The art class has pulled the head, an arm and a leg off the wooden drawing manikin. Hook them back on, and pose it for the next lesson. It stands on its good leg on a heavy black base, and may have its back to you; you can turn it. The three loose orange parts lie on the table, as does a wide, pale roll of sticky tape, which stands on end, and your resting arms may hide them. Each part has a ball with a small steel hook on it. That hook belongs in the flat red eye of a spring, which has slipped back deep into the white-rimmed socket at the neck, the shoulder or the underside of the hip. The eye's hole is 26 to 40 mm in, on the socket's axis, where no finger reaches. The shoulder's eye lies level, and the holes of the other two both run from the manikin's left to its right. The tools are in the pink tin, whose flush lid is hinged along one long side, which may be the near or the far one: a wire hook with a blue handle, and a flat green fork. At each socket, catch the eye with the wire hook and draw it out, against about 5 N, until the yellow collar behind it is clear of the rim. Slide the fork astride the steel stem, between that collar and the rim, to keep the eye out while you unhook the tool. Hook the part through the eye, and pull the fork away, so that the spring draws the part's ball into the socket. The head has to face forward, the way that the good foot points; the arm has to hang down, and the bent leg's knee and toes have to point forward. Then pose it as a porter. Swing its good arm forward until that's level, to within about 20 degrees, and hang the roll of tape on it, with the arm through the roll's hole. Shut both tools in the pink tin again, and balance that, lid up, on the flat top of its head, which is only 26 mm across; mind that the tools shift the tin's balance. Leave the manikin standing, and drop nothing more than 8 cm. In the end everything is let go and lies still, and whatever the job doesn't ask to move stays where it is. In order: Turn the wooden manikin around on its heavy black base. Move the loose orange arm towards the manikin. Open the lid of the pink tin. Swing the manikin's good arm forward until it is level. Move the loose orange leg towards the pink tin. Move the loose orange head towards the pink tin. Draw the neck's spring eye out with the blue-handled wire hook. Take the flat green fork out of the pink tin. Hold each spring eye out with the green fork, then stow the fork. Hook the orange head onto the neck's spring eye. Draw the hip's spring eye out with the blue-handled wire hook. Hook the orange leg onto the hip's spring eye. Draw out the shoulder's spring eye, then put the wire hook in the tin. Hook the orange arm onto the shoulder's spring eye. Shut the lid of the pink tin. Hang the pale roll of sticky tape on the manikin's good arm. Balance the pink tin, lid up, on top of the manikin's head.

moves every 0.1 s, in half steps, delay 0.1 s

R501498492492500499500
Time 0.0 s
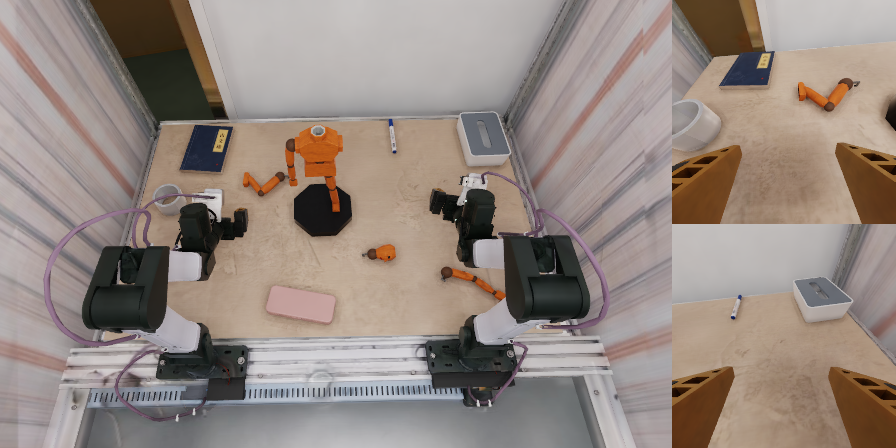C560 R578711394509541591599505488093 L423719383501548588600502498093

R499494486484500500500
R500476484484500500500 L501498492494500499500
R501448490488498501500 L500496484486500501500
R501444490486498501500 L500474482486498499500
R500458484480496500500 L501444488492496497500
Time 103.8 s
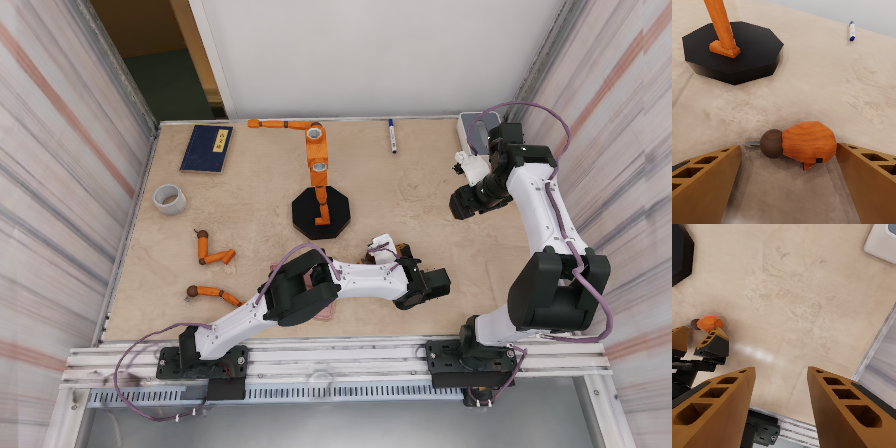C560 R573694369491597524593500536050 L525730354477556579591485538093

hold
hold
hold
hold
hold
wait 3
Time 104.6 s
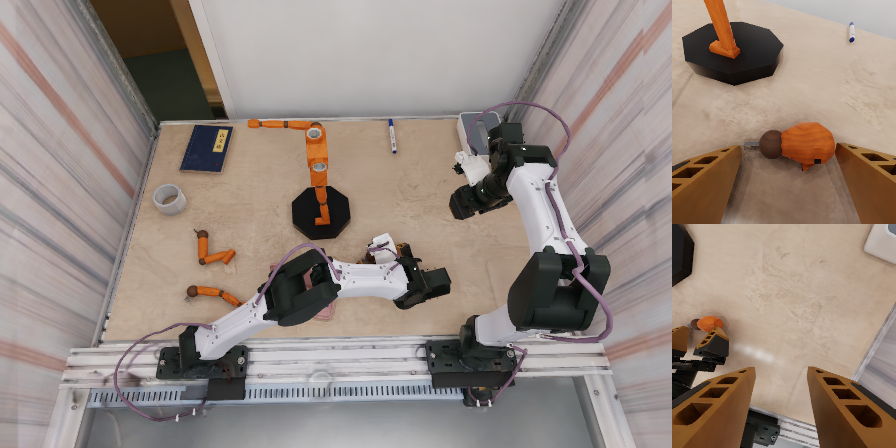C560 R573694369491597524593500536050 L526730355477556579591484538093

L500502502
L499504506
L497504508
L499506508
L499506508500498500500
L501508508
L503508508
L499506508
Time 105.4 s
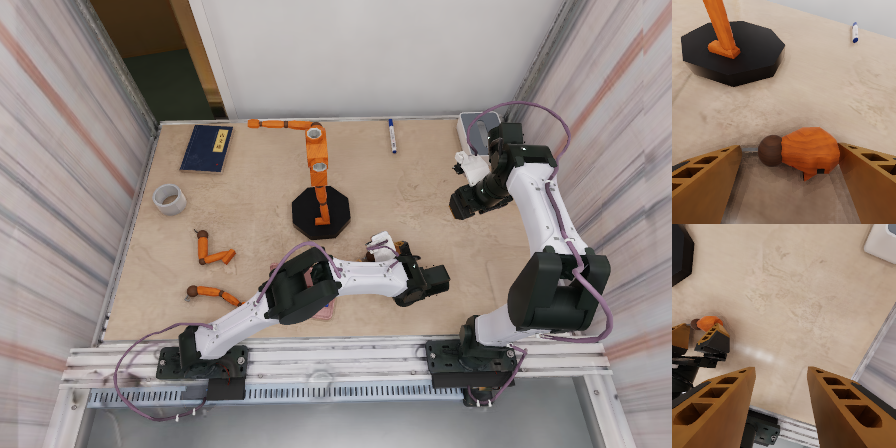C560 R573694369491597524593500536050 L525731356475556579591485539093

L502502504
L504500502
L506502501
L506502501
L506500501
L506502501
L506502501
L504500500
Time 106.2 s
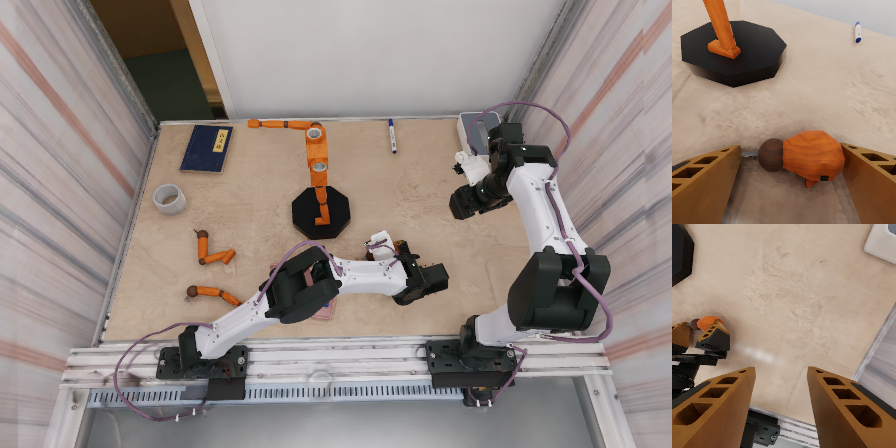C560 R573694369491597524593500536050 L525731357475556579590485540093

hold
hold
hold
hold
hold
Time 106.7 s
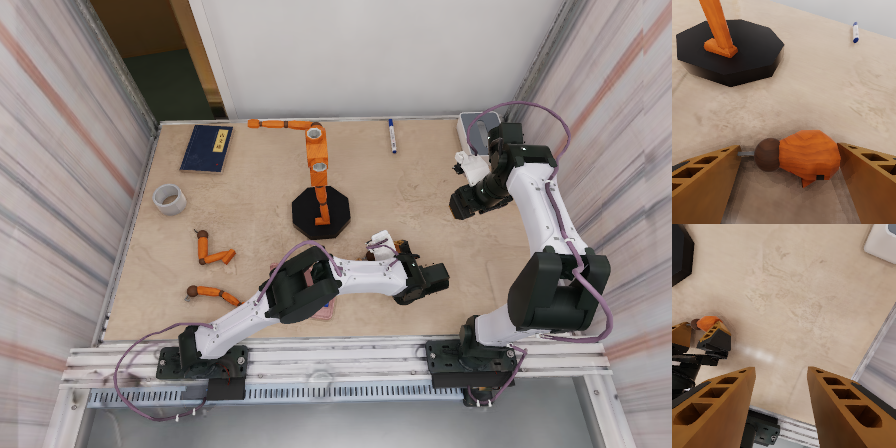C560 R573694369491597524593500536050 L525731357476556579590484539093

L498502498500500502495
L498502498500500502495
L498502500500500502492
L498502498500500502492
L498502498500500502492
L498502500500500502495
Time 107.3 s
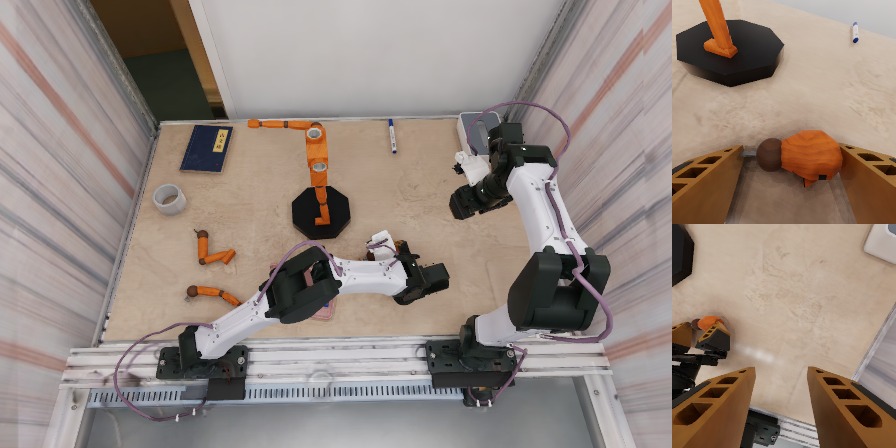C560 R573694369491597524593500536050 L525731357476556579591484539087

L498500498500500502495
L498502498500500500506
hold
hold
hold
